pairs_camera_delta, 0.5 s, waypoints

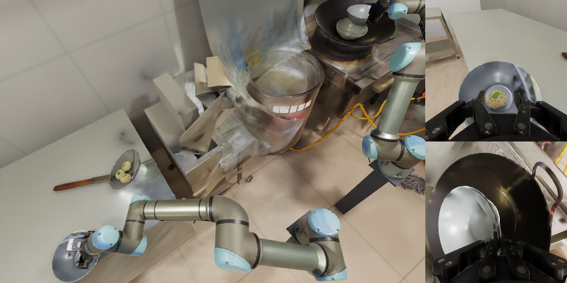R 969 -751 1422, 9 13 99, 1 99 -13, 5. L -560 477 972, -64 47 60, -9 -83 55, 63. Camera 1122, -9 -55 -83

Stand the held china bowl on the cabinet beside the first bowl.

R: rotation rx=-0.1 ry=+0.0 rz=+0.0 grip=-5 | L: position x=+0 y=-4 z=-2 rotation rx=+0.0 ry=-0.2 rz=+0.2 grip=-1
